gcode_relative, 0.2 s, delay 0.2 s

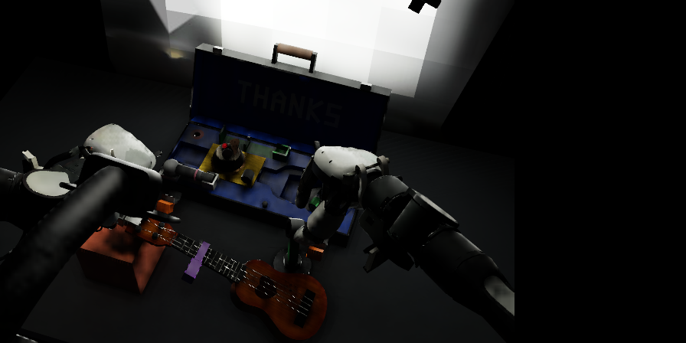R 387 -99 177, -26 82 -50, 96 26 -7, 46, tips -48 -107 67, -48 -36 73, -30 -74 2, -42 -74 -12, -52 -71 -29. L 337 178 157, 1 7 -100, 100 -7 0, 35, tips 10 -99 78, 11 -39 79, 18 -73 14, 36 -72 6, 55 -70 -2. Camera -148 -204 938, 60 20 -77, 31 -95 0

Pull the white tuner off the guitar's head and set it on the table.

T1 G91 G1 X-19.4 Y10.0 Z-8.2 A-5.2 B-0.8 C-0.2 S95.0
T1 M100 (thumb) 1.9 -12.2 0.4
T1 M100 (index) 2.1 11.8 1.6
T2 G91 G1 X0.3 Y0.4 Z0.0 A0.0 B0.0 C0.0 S41.0
